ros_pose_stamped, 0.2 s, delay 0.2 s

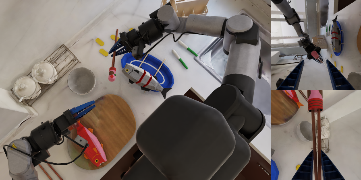R 464 -146 350, 34 85 -40, 60 14 79, 15. L 340 69 423, -16 -97 -17, 0 17 -98, 54. Camera 141 30 1240, 15 -15 -98, -70 -71 0
right_pose: {position: {x: 0.4636, y: -0.1465, z: 0.3496}, orientation: {x: -0.365, y: -0.752, z: -0.547, w: 0.042}}
right_gripper: {position: 0.0149}
left_pose: {position: {x: 0.3396, y: 0.0688, z: 0.4226}, orientation: {x: -0.051, y: -0.764, z: 0.641, w: 0.061}}
left_gripper: {position: 0.0536}

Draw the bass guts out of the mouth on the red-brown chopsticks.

right_pose: {position: {x: 0.4726, y: -0.2132, z: 0.3445}, orientation: {x: -0.477, y: -0.725, z: -0.497, w: 0.011}}
right_gripper: {position: 0.0071}
left_pose: {position: {x: 0.3395, y: 0.0687, z: 0.4226}, orientation: {x: -0.051, y: -0.764, z: 0.641, w: 0.061}}
left_gripper: {position: 0.0539}
